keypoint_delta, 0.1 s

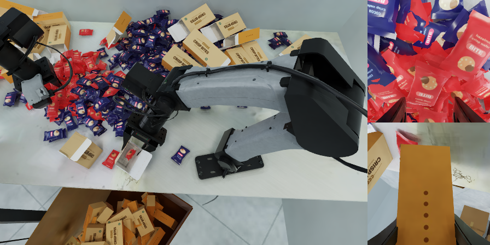R -135 505 163, -57 68 -47, 82 44 -36, 40. L -404 514 364, 10 99 10, -87 14 -47, 42. Camera 599, 0 90 43, 100 0 0

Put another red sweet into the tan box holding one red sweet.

R500500500504502499496499502 L504508497506500507499499501
